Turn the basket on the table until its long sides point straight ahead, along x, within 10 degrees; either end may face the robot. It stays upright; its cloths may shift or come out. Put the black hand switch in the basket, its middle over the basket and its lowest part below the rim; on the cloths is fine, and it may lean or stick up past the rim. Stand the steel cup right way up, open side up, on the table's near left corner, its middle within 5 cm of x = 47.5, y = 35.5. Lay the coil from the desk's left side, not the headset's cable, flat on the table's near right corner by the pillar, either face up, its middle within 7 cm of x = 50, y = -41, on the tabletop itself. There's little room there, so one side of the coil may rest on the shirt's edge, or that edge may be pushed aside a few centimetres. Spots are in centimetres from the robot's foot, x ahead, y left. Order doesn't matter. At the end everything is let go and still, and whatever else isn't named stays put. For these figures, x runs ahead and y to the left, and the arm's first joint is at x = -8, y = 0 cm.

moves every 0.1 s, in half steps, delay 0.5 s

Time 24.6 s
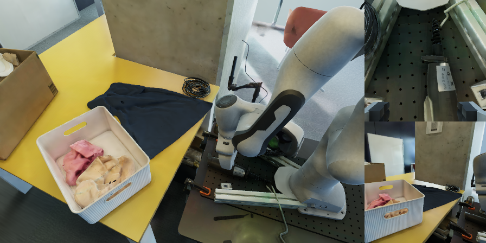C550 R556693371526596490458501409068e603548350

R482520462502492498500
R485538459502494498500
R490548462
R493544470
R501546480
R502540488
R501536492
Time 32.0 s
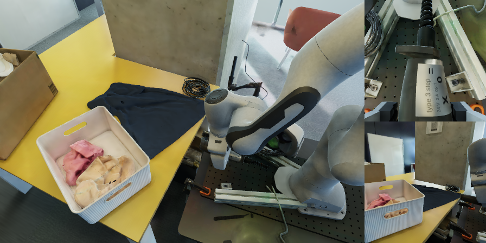C550 R546680365527596492463503407052e612546343

hold
hold
R489482502500502500490
R481460505498504500490
R449436501498526500490
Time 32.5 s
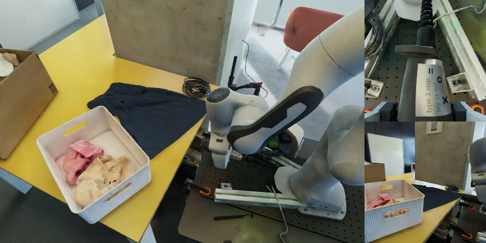C550 R547679365526596492462503407052e614546342

R417414498498548500490
R390422489500574500490
R377440483500590498490
R372462478499600496490
R372480476495604493490
R368490477493606493490
R366496479493608493490
R359498482493608493490
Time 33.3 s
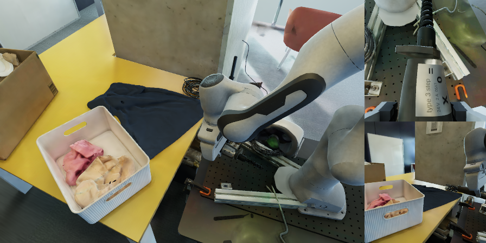C550 R535666364520597484437500423052e615545341

R357498482493608493490
R351498481493608495490
R345500480495608495490
R337504482494608497490
R330508483492608497490
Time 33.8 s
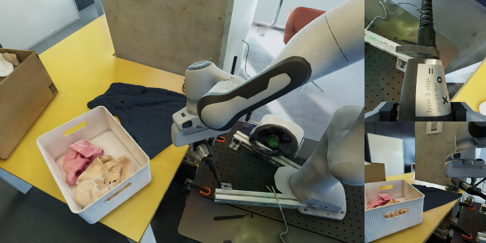C550 R515659358505596471402498478052e609546343

R319514489492608499490
R310518494492608499490
R303526501494604497490
R300532506496598497490
R307538514496588499490
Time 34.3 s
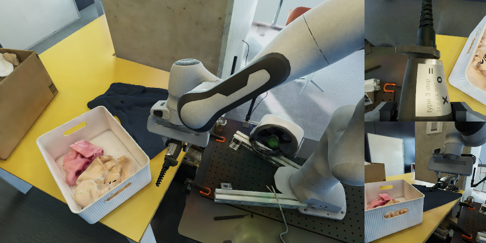C550 R491654355485595473410498545052e599549346

R314544519498580500490
R330546522500568500490
R342546522504562501490
R359542518504554499490
R372540514506548499490
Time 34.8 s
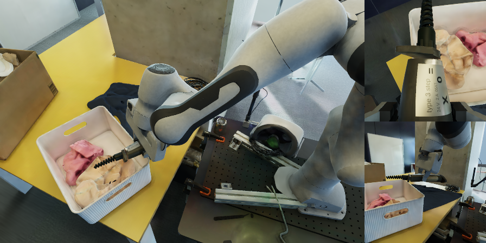C550 R459653353469594484460502592052e581557349

R388538513506540499490
R401536511506534499490
R419536512509528497490
R431534511509522497490
R450534510509516497490
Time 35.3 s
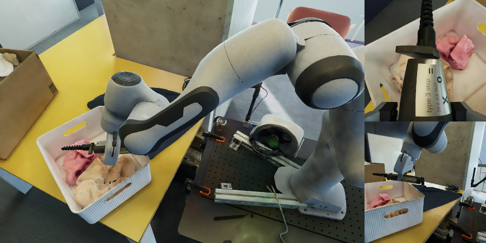C550 R437655355464593493495505600052e565567347

R462532506509510497490
R473530505511508498490
R479530504511506498490
R481530505511506498490
R481530503511506498490
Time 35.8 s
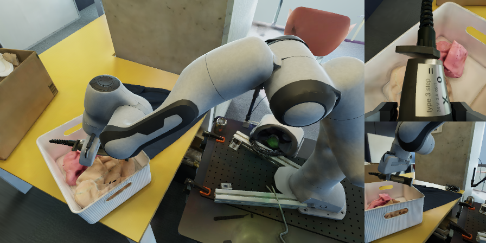C550 R427656356464593497507506600052e559574346

R481530505511506498490
R481530505511504498490
R481530505511504498490
R481530505509504497490
R481530505509504497490
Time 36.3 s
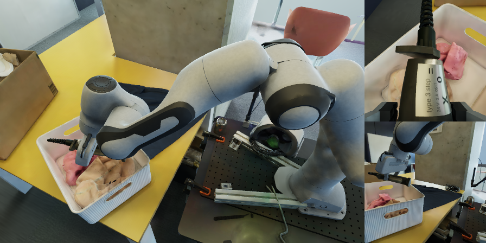C550 R426656356464593498509506599052e557576345

R481530505509504497490
R481530505509504497490
R481550505509504497490
R479566503509504497490
R480594501506504499490
R480612501506502501490
R479626503506502503490
R479634504
R479624503
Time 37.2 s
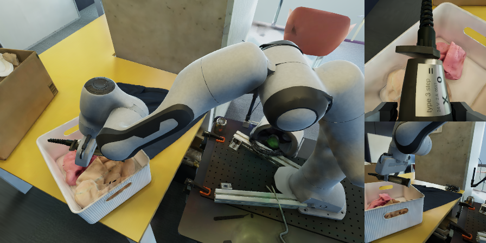C550 R425661357465594500510504599052e555579345

R480612501
R480590501
R480570499
R482550499
R484536499
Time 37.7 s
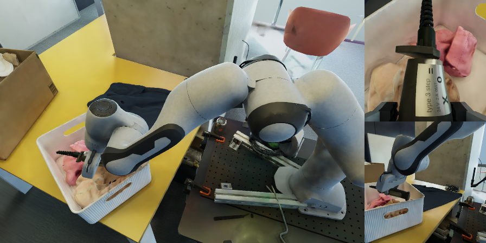C550 R424683357466594501510502599052e549589345

R488522500
R490516498
R492514499
R494514499
R494514499500502502518
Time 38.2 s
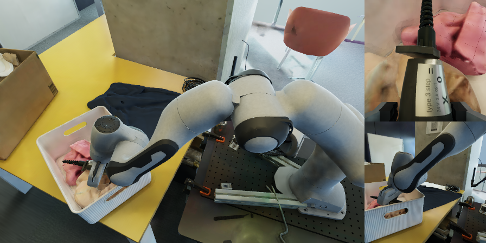C550 R423693357466594502510501599052e545597345

R494514499500502502518
R494516499500502502516
R498520500
R500522500
R502524498
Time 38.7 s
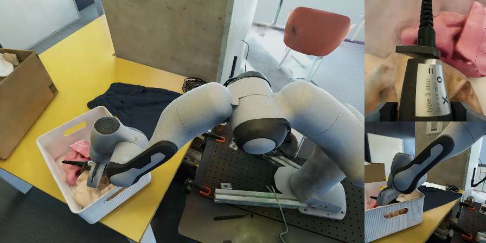C550 R422693357466594502510501599054e545598345

R506504499
R511484498
R519442497
R529406497
R549376500500506498500
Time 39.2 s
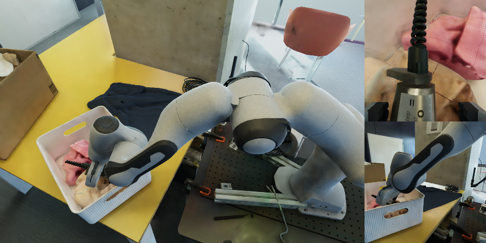C550 R421692357465594502510502599070e545597345

R568362504501510496500
R606390522501534492493
R637424540500554490493
R654474551500570490491
R659508554499574492495
